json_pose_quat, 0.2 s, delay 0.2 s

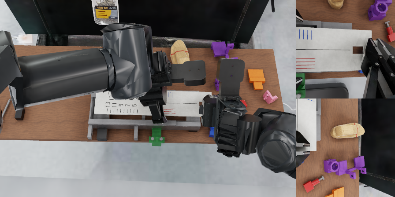R 490 -169 198, 64 3 -77, 3 -100 -1, 8. L 487 -45 169, 0 -25 -97, -100 -3 1, 88. Camera 144 -27 936, 42 2 -91, 5 -100 0
{"right": {"position": [0.490, -0.169, 0.198], "rotation": [0.010, -0.941, -0.011, -0.339], "gripper": 0.008}, "left": {"position": [0.487, -0.045, 0.169], "rotation": [0.091, 0.713, -0.690, 0.089], "gripper": 0.088}}

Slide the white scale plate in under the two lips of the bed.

{"right": {"rotation": [0.011, -0.940, -0.012, -0.339], "gripper": 0.000}, "left": {"position": [0.488, -0.023, 0.196], "rotation": [0.090, 0.713, -0.689, 0.091]}}
